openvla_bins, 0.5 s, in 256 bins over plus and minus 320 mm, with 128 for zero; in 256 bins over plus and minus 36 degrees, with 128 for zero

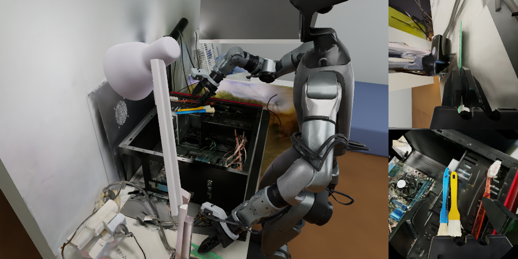R 6 -116 1003, -64 69 33, -18 -55 81, 82. L 19 326 697, -73 65 21, 36 11 92, 2. Camera 679, 0 -82 -57

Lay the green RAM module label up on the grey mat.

127 132 130 127 130 126 56 129 126 129 128 129 128 51
